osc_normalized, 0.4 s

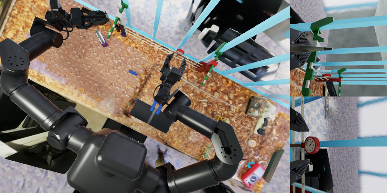R 553 -19 236, 90 8 -42, 8 -100 -2, 60. L 520 396 280, 57 -82 -5, -82 -57 -6, 12. Camera 295 32 996, -1 -1 -100, 52 -86 0

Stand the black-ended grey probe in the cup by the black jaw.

[-0.008, 0.002, 0.000, 0.000, 0.000, 0.000, -0.17, 0.035, -0.035, 0.005, -0.040, 0.005, 0.004, 1.00]
